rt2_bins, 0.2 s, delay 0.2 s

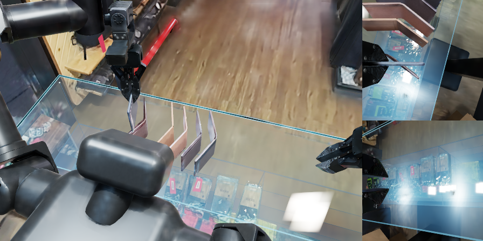R 384 -402 173, -1 44 -90, -100 -2 0, 19. L 376 169 210, -23 -10 -97, -35 94 -1, 5. Camera -121 -193 852, 57 23 -78, 38 -93 0

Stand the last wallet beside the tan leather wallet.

0 128 128 128 128 128 128 207 123 112 117 128 128 83 255
